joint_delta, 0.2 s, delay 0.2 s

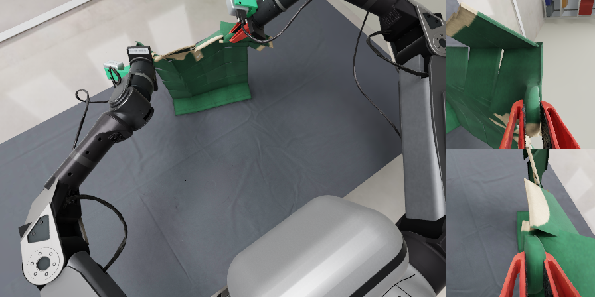R joints 53 137 -106 27 -61 -37, 612 -246 387, 36 61 -71, 90 -43 8, 12. L joints -46 170 -102 46 45 -147, 688 -33 385, 77 -46 -44, 36 -26 90, 12. Camera 218 67 926, 27 -19 -94, -58 -82 0

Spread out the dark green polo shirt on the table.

R543545393540438460488 L462542453510519437488
